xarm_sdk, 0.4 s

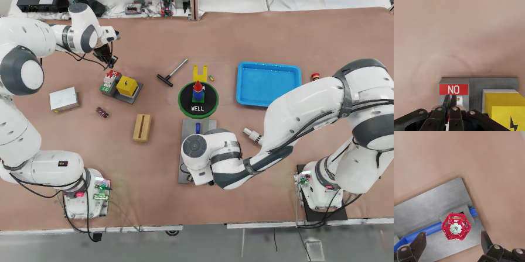R 27 20 121, 4 0 -100, -89 45 -3, 76. L 572 442 113, 0 0 -100, -38 -92 0, 0. Camera -194 11 1120, 37 1 -93, -3 -100 -2
right.set_servo_cartesian([27.2, 20.1, 120.5, -178.2, 1.0, -116.5])
right.set_gripper_position(767)
left.set_servo_cartesian([572.1, 442.0, 112.6, -180.0, 0.2, -22.6])
left.set_gripper_position(4)

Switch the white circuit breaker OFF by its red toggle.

right.set_servo_cartesian([26.7, 22.2, 119.8, -178.3, 1.0, -116.2])
right.set_gripper_position(775)
left.set_gripper_position(0)
